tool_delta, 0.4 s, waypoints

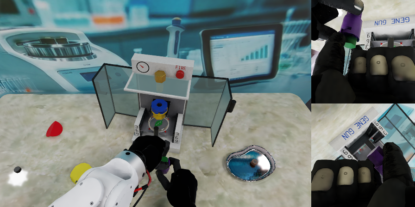R 29 603 294, -69 17 70, -71 -3 -70, 23, tips -33 -108 211, -35 -153 209, -15 -109 143, -2 -110 132, 8 -111 124. L 30 546 295, 63 77 8, -13 0 99, 17, tips -22 114 208, -23 152 206, -10 112 139, 3 112 130, 13 114 120. Camera 715, 0 72 70, 100 0 0

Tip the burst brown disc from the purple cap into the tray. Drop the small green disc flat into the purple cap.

R500500500500500500484t500500500i500500500 L499498501501500499483t500500500i500500500l500500500
